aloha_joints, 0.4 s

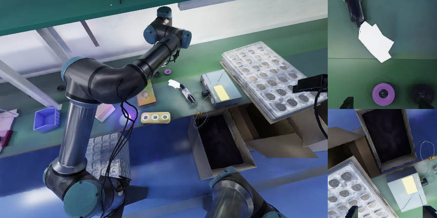R joints 44 -126 111 -95 -69 -41, 376 -370 404, 47 3 -88, 2 100 5, 88. L joints 68 -39 46 -97 -90 -42, 809 123 116, 0 0 -100, -34 94 0, 87. Camera 77 -6 749, 49 14 -86, 14 -99 -8
[1.190, -0.678, 0.810, -1.702, -1.570, -0.728, 1.00, 0.764, -2.191, 1.945, -1.650, -1.207, -0.714, 1.00]

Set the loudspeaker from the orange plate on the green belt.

[1.190, -0.680, 0.806, -1.700, -1.571, -0.728, 1.00, 0.764, -2.191, 1.945, -1.650, -1.207, -0.714, 1.00]
